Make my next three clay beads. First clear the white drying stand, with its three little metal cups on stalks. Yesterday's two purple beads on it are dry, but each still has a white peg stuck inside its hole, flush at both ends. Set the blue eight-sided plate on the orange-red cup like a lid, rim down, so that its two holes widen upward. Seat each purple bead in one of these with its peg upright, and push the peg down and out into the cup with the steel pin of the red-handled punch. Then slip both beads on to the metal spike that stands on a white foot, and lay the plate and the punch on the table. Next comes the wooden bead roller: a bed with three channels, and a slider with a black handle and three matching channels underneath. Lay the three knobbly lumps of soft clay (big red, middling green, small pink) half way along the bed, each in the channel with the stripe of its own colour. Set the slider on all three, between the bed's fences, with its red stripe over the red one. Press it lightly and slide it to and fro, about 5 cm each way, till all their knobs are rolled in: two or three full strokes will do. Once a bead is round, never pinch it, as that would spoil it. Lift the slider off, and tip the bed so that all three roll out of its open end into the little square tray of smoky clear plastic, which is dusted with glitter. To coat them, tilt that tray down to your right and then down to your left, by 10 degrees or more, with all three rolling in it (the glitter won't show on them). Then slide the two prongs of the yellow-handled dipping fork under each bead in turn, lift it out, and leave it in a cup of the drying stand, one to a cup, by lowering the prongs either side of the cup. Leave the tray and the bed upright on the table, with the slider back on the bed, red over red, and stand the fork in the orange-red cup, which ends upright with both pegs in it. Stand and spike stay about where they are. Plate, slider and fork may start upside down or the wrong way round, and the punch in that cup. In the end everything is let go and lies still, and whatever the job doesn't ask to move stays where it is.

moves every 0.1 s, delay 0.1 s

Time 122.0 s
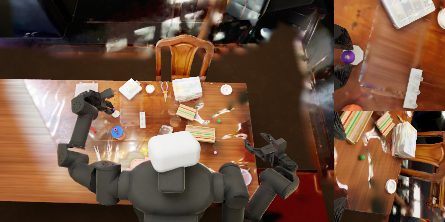C570 R617780320469558575593501538093e583760210 L413816367533594507529497404024e396747278

L500501501
L501502502501500500490
L500503502
L501504501502500500490
L500504500
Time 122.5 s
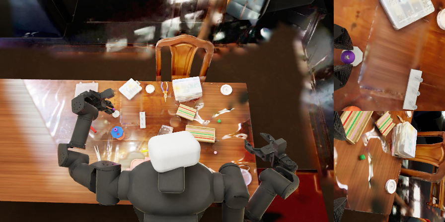C570 R617780320469558575593501538093e583760210 L413817368533594508529498404024e396747277

L501504499
L500503500
L500504499
L500504499
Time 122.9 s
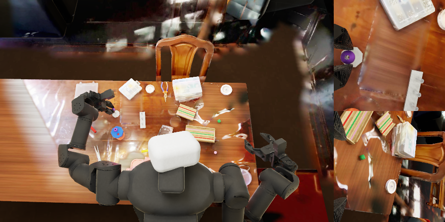C570 R617780320469558575593501538093e583760210 L413818368533594509529499404024e396747277

L501504499
L500505499
L500506499
L500505499e498497501
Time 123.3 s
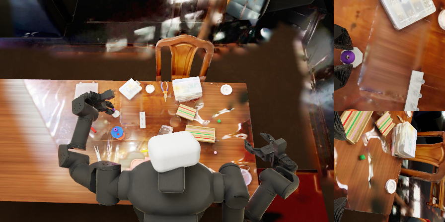C570 R617780320469558575593501538093e583760210 L413819368534594509529499404024e396748277

L501505499e498497501
L499504499
L499504499
L499504500
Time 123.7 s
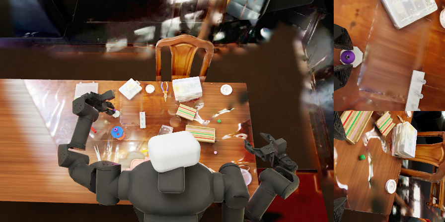C570 R617780320469558575593501538093e583760210 L413821368534594509529499404024e396747277

L500505499
L501503500
L501502500
hold
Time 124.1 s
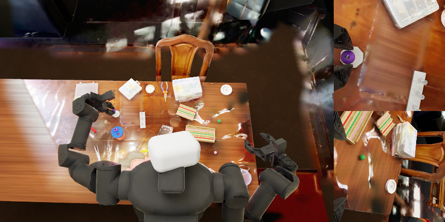C570 R617780320469558575593501538093e583760210 L413822368534594509529499404024e396747277

hold
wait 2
L499510500e504503502
L499527500e510508505
L501533499e512510505
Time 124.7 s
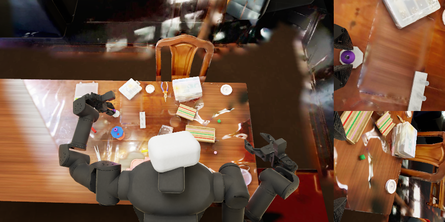C570 R617780320469558575593501538093e583760210 L412826369533594510528500404024e398748278

L502519497e507506503
L501505499
hold
hold
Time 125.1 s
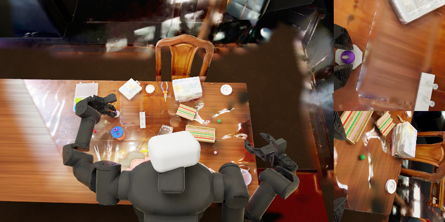C570 R617780320469558575593501538093e583760210 L413831368533594509528499404024e400750278

hold
hold
L499499500500500499514
L499499500500500499511
L500499500500500500509
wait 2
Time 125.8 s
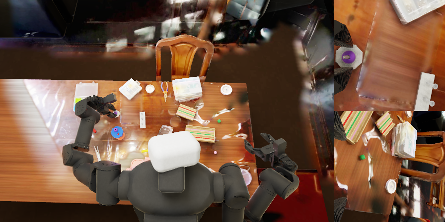C570 R617780320469558575593501538093e583760210 L413831368534594509528499404033e400750278

hold
hold
L499486499
L499473499
L498464502
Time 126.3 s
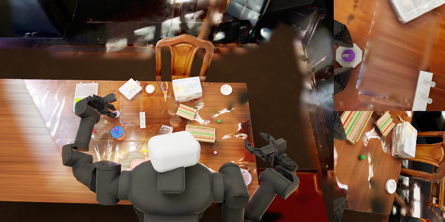C570 R617780320469558575593501538093e583760210 L413826367534594508528498404033e398749277

L499464501
L500461492
L501458482
L501457477
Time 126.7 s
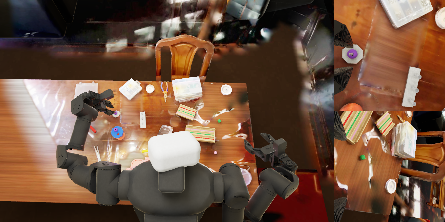C570 R617780320469558575593501538093e583760210 L413811364534594508529498404033e393745273

L501456477
L500456477e477473480
L500456477e477468481
L498456477
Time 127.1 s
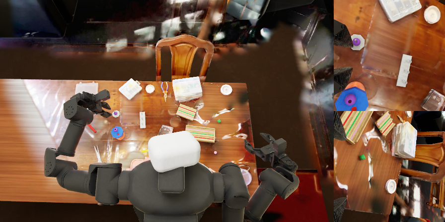C570 R617780320469558575593501538093e583760210 L414793355535593509529498404033e385737266

L500457477
L500474487
L499491496e494488497
Le496492499
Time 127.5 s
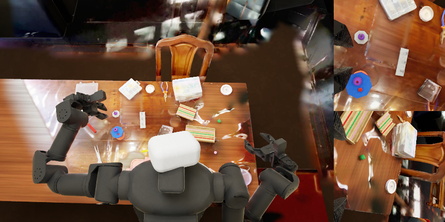C570 R617780320469558575593501538093e583760210 L414782349535593509528499404033e381730261

L498500499
hold
hold
L503504499500500498500e502505499
L511513497501502492500e507518492
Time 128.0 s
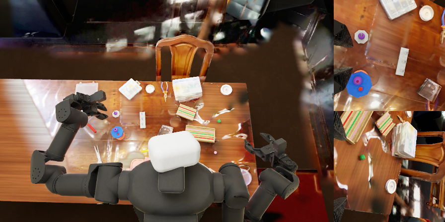C570 R617780320469558575593501538093e583760210 L414782349534594509528499404033e380730260

L518524493504502485500e515533481
L518532486505500480500e523543467
L510536477506496479500e529544456
L498537469507491481500e534539447
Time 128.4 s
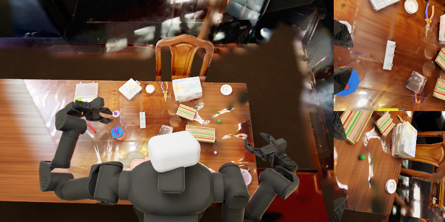C570 R617780320469558575593501538093e583760210 L421793344556581514525499403033e388743249

L487534463506488484500e534529445
L482528463504489488500e530518453
L485518474502492494500e520509469
L492508488501495498500e509503486
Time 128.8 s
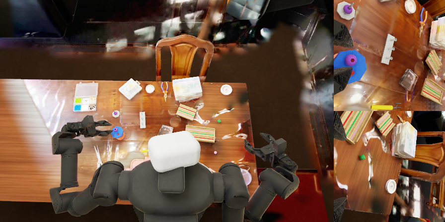C570 R617780320469558575593501538093e583760210 L416804331567570526538499407033e397752233

L497501498
hold
hold
hold
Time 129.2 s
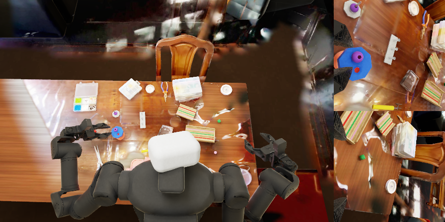C570 R617780320469558575593501538093e583760210 L415805330566569528539500408033e399753230

L506507503e502503502
L519520509e506508506
L525525509e507510508
L517514504e504506505
L505504501
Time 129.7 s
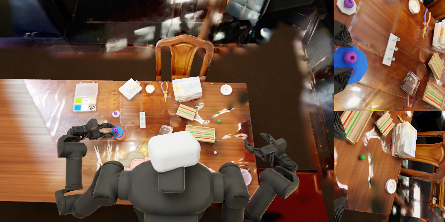C570 R617780320469558575593501538093e583760210 L422811333566569528539500408033e401755231

hold
hold
hold
L500501501500501500466
L500501501500501500466
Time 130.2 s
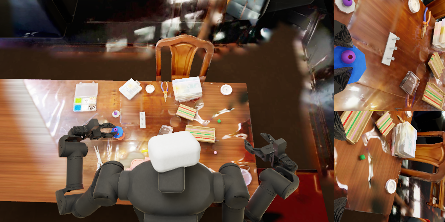C570 R617780320469558575593501538093e583760210 L422811333566569528539500408025e401755232

L500500500500500500475
L500500499500500500477
L500500499500500500477
L500500499500500500477
L500485499
L500470500
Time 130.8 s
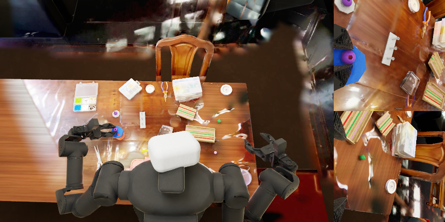C570 R617780320469558575593501538093e583760210 L422811333567569528539500408024e401755232

L497466507
L495472512
L497484510
L499493505
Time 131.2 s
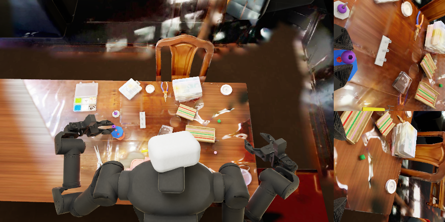C570 R617780320469558575593501538093e583760210 L421800335567569528539500408024e398753233

hold
hold
L498503511500498499490e500502507
L493515537501491498490e500507523
L487530563500483499490e500510541
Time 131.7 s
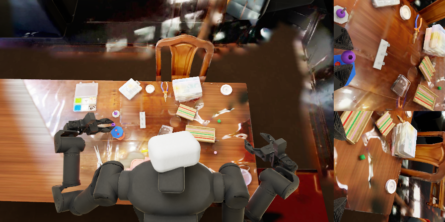C570 R617780320469558575593501538093e583760210 L420800340566569531542500409024e398754237

L483539572498480501490e501508551
L481536565498483503490e500504549
L485524543498489503490e500501535
L494510518499496501490e500500516
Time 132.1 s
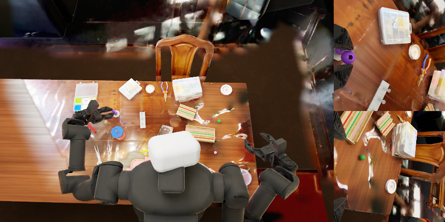C570 R617780320469558575593501538093e583760210 L413815367554571546565500424024e399756253

L499503504
hold
hold
hold
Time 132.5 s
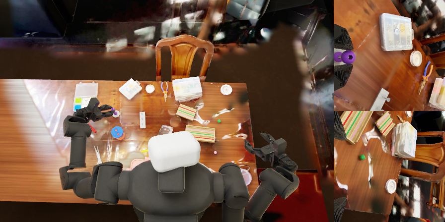C570 R617780320469558575593501538093e583760210 L413815369553571546565501424024e399756256

L500502500
L500504499499500501490
L500504499
L499503500
L499503501
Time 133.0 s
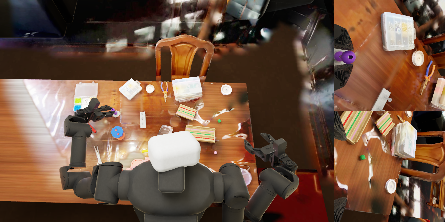C570 R617780320469558575593501538093e583760210 L413817368553571546565500424024e399756256

L499504501
L500504500
L501503500
L501503500
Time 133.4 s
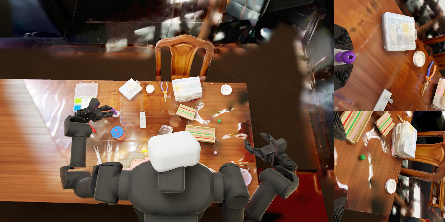C570 R617780320469558575593501538093e583760210 L412818368553572546565501424024e399757256

L501504500
L501505500
L501504500
L500503500
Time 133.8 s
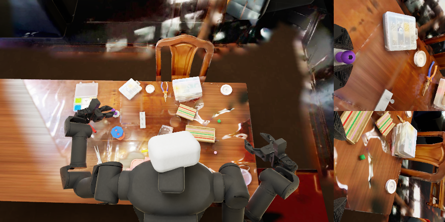C570 R617780320469558575593501538093e583760210 L413819368553572546565500424024e399757257

L500503501
L501505500
L501505500
L501505500
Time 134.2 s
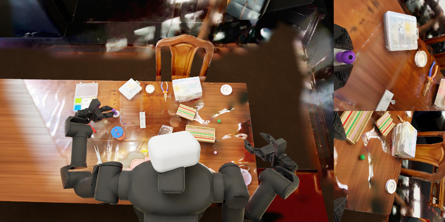C570 R617780320469558575593501538093e583760210 L413820368553572546565501424024e400757257

L500503500
L501503500
L501504500
L501505500
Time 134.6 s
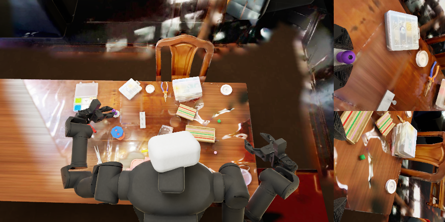C570 R617780320469558575593501538093e583760210 L413822368553572546565501424024e400757257

L500505500
L500504501
L501504501
L501504500
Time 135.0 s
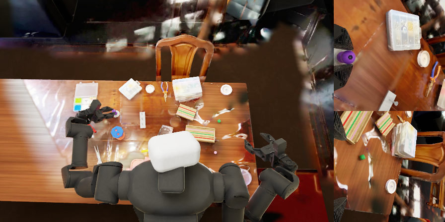C570 R617780320469558575593501538093e583760210 L412823368553572546565500424024e400758257

L501505500
L501505500
L501505500
L501503500
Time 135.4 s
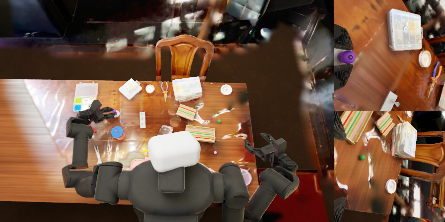C570 R617780320469558575593501538093e583760210 L413825368553572546565501424024e401758258

hold
hold
hold
L501500500500500500540
L500500500500500500540
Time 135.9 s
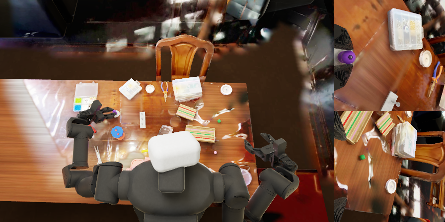C570 R617780320469558575593501538093e583760210 L413825368553572546565500424026e401758258

L500500500500500500540
L500500500500500500540
L500500500500500500533
L500500500500500500524
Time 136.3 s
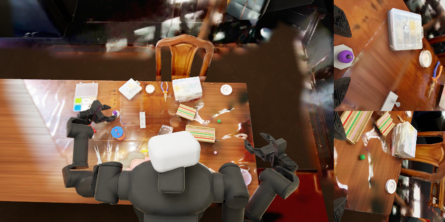C570 R617780320469558575593501538093e583760210 L413825368553572546565500424080e401758258

L500500500500500500512
hold
hold
hold
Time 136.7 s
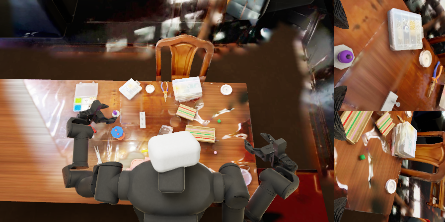C570 R617780320469558575593501538093e583760210 L413825368553572546565500424093e400758257

hold
L500483500
L500466500
L499462496
L500469489
L501485490
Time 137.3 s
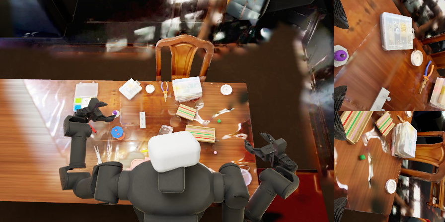C570 R617780320469558575593501538093e583760210 L413813366553571546565500424093e398756255

L499495496
hold
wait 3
L502498498500503501500e498498500
L508495492501511503500e493493499
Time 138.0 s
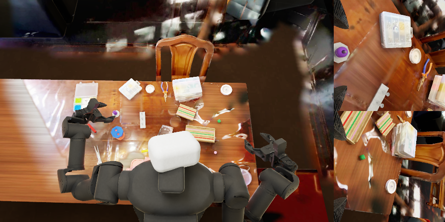C570 R617780320469558575593501538093e583760210 L414811365553572545564501423093e397754253

L515492483502521506500e487487499
L518493471501529509500e482481498
L518496459499535511500e480477499
L514500449496537512500e479474500
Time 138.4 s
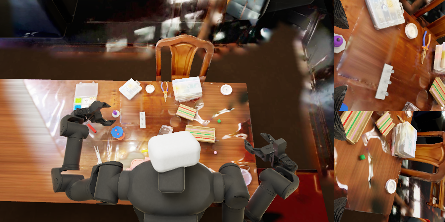C570 R617780320469558575593501538093e583760210 L419808357559576529536507407093e392750252

L507503443495537512500e481474500
L499504445494533511500e484476501
L494504454494526509500e488481501
L495503471496516505500e492488502
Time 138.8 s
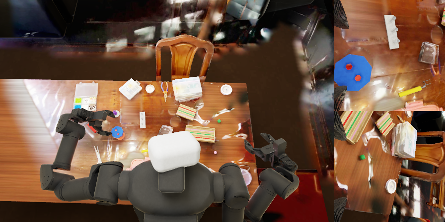C570 R617780320469558575593501538093e583760210 L420808333551586493482502402093e385740253

L498502487498507502500e497495501
L499502496
L500502499
hold
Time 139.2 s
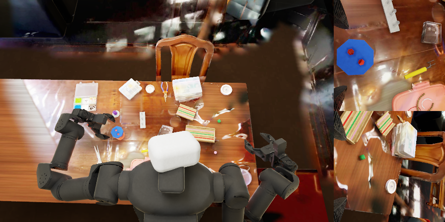C570 R617780320469558575593501538093e583760210 L420808330549587488476500403093e384738253

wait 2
L505509499e502504500
L514526497e507512501
L518531496e509515501
L513518496e506509501
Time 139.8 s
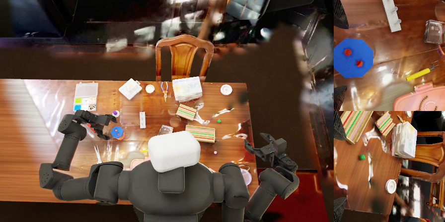C570 R617780320469558575593501538093e583760210 L424816329548587488476500403093e385740253

L504504500
hold
hold
hold
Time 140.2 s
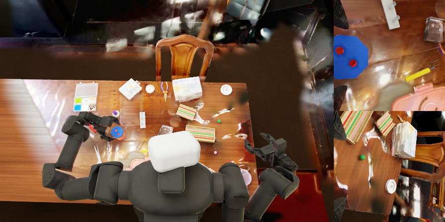C570 R617780320469558575593501538093e583760210 L425817329549587488476500403093e386742253

L500500500500500500460
L500500500500500500460
L500500500500500500460
L500500500500500500460
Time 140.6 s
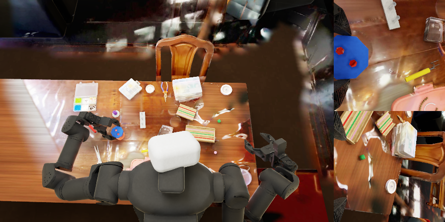C570 R617780320469558575593501538093e583760210 L424817329549587488476500403072e386742253

L500500500500500500460
L500500500500500500460
hold
L501498500
L501495500
